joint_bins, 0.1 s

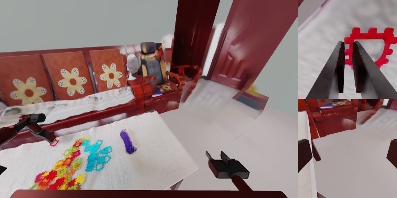R joints 70 -73 -80 -115 22 29 -2, 416 -425 127, 92 -1 -39, -1 -100 0, 92. L joints -123 -47 119 -49 -51 70 26, 557 798 27, 8 4 -100, -27 -96 -6, 9. Torso joints 438. Base. Camera 88 0 793, 81 0 -58, 0 -100 0

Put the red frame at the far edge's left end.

128 128 128 128 128 128 128 254 128 128 128 129 128 128 128 61 128 128 128 128
